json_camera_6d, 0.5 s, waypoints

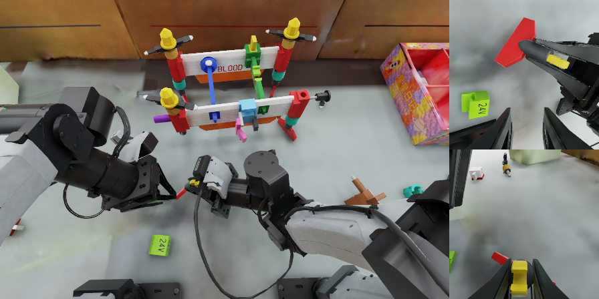R -71 80 492, -91 -7 41, 26 -86 44, 19. L -116 88 421, 47 42 78, 87 -35 -34, 30. Camera 553, 0 -43 -90
{"right": {"position": [-0.071, 0.080, 0.492], "rotation": [-0.321, -0.505, -0.802, 0.258, -0.861, 0.439], "gripper": 0.019}, "left": {"position": [-0.116, 0.088, 0.421], "rotation": [-0.131, -0.838, 0.529, 0.873, -0.351, -0.339], "gripper": 0.030}}

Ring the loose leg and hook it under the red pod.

{"right": {"position": [-0.063, 0.091, 0.489], "rotation": [-0.238, -0.668, -0.705, 0.200, -0.744, 0.638], "gripper": 0.000}, "left": {"position": [-0.124, 0.126, 0.417], "rotation": [0.195, -0.948, 0.252, 0.935, 0.102, -0.340], "gripper": 0.030}}
